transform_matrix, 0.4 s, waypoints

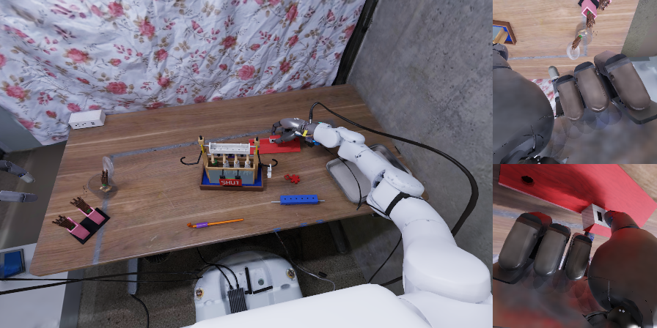R 710 -213 48, 7 50 -86, -99 13 0, 17, tips -43 -142 234, -43 -171 239, -20 -140 138, -1 -141 133, 16 -150 128. L 360 444 424, -8 -37 -93, 81 52 -27, 60, tips -91 128 214, -93 204 219, -43 153 124, -25 150 119, -9 162 112. Camera 41 38 878, 56 -10 -83, -18 -98 0
right matrix: -0.112 -0.992 0.065 0.710 -0.856 0.130 0.501 -0.213 -0.505 0.000 -0.863 0.048; gripper: 0.017; thumb: -0.043 -0.142 0.234; index: -0.043 -0.171 0.239; middle: -0.020 -0.140 0.138; ring: -0.001 -0.141 0.133; little: 0.016 -0.150 0.128
left matrix: -0.581 0.810 -0.081 0.360 0.773 0.518 -0.366 0.444 -0.255 -0.275 -0.927 0.424; gripper: 0.060; thumb: -0.091 0.128 0.214; index: -0.093 0.204 0.219; middle: -0.043 0.153 0.124; ring: -0.025 0.150 0.119; little: -0.009 0.162 0.112

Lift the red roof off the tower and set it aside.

right matrix: -0.112 -0.992 0.065 0.709 -0.860 0.129 0.494 -0.213 -0.498 -0.001 -0.867 0.047; gripper: 0.027; thumb: -0.045 -0.138 0.236; index: -0.044 -0.172 0.239
left matrix: -0.580 0.810 -0.082 0.360 0.774 0.518 -0.365 0.444 -0.253 -0.275 -0.928 0.424; gripper: 0.059; index: -0.094 0.204 0.219
